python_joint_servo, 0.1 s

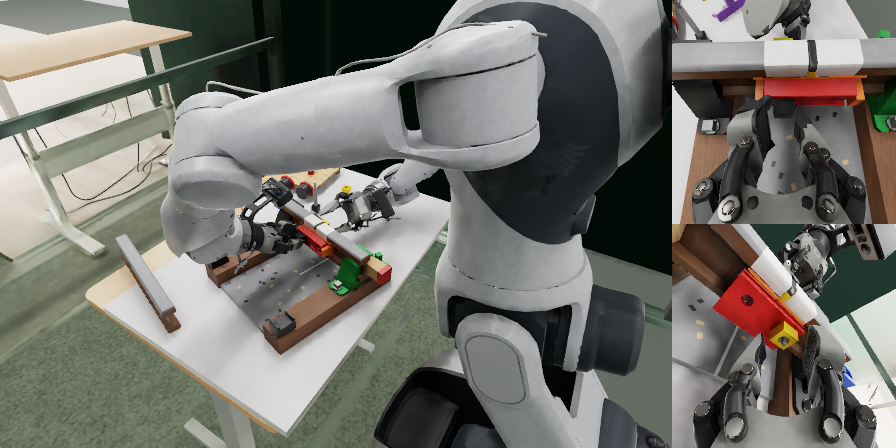R joints -45 -52 -3 -69 -89 18 -46, 349 -11 95, 26 97 -2, 64 -16 75, 41. L joints 7 -64 45 -57 56 -36 51, 374 83 93, -23 -83 -51, -96 26 0, 20. Camera -114 660 698, 44 -67 -60, -83 -55 0
right.servo_j([-0.784, -0.902, -0.055, -1.211, -1.549, 0.319, -0.811])
right.gripper.move(0.041)
left.servo_j([0.124, -1.122, 0.783, -1.001, 0.969, -0.632, 0.895])
left.gripper.move(0.020)

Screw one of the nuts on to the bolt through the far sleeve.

right.servo_j([-0.774, -0.903, -0.073, -1.209, -1.668, 0.443, -0.756])
right.gripper.move(0.042)
left.gripper.move(0.000)
